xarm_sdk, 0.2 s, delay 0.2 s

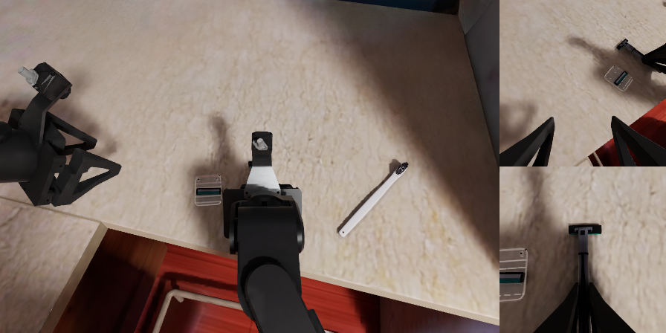R 599 1 13, 65 7 -76, 11 -99 0, 11. L 588 218 115, 55 -45 -71, -63 -77 0, 59. Camera 362 -8 456, 56 6 -83, 10 -100 -1
right.set_servo_cartesian([599.1, 1.3, 13.4, 179.8, -40.9, 6.4])
right.set_gripper_position(91)
left.set_servo_cartesian([587.7, 218.0, 115.2, 179.9, -45.0, -39.2])
left.set_gripper_position(505)

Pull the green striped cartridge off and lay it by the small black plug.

right.set_servo_cartesian([599.6, 0.8, 26.5, 176.5, -44.8, 19.3])
right.set_gripper_position(0)
left.set_servo_cartesian([587.2, 202.4, 117.2, 184.7, -47.0, -53.7])
left.set_gripper_position(509)
